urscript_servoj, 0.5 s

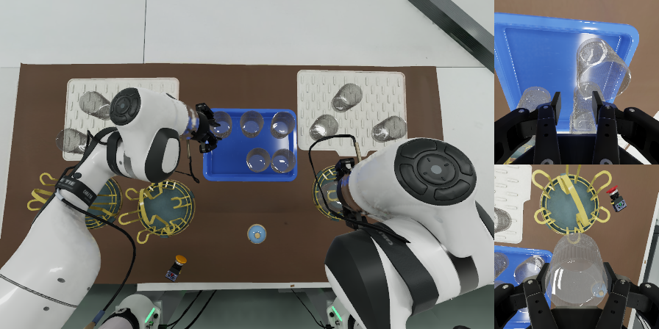R joints -5 -12 26 -109 -1 92 106, 438 -235 292, -8 -15 -99, -99 -10 9, 69. L joints -23 20 -5 -98 -20 132 -106, 633 78 141, 10 -36 -93, 99 9 7, 41. Camera 449 -1 856, 12 -2 -99, -1 -100 2
servoj([-0.0794, -0.2058, 0.4470, -1.9105, -0.0120, 1.6023, 1.8421]) # right
rq_move(55) # right
servoj([-0.4081, 0.3416, -0.0832, -1.7177, -0.3471, 2.3004, -1.8588]) # left
rq_move(137) # left

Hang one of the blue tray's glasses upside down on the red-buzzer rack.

servoj([-0.0766, -0.1674, 0.4472, -1.9945, -0.0331, 1.6990, 1.8578]) # right
rq_move(171) # right
servoj([-0.5795, 0.4928, 0.0161, -1.4635, 0.0169, 2.0657, -2.1436]) # left
rq_move(138) # left
